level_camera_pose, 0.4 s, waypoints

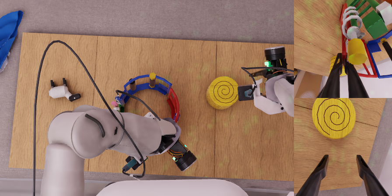R 244 940 199, -36 91 22, -13 -29 95, 41. L 46 934 88, 19 97 18, -66 -1 75, 6. Camera 1058, 0 98 18, 100 0 0
R561735300464591522487471595041 L512733272519597518434499575006

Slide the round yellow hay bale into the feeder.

R561735300465591522487471595042 L512733271520597517440499580000
